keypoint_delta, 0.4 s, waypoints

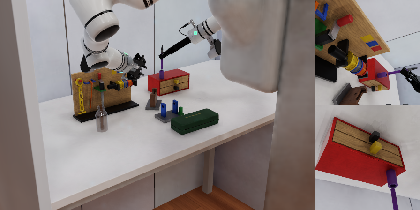R 19 422 1491, -76 57 30, -37 -1 -93, 7. L -51 410 1275, 33 42 85, 39 -88 28, 18. Camera 578, 0 39 92, 100 0 0

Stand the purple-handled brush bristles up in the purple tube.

R499502498497500493503501507 L500500500501496502498504499
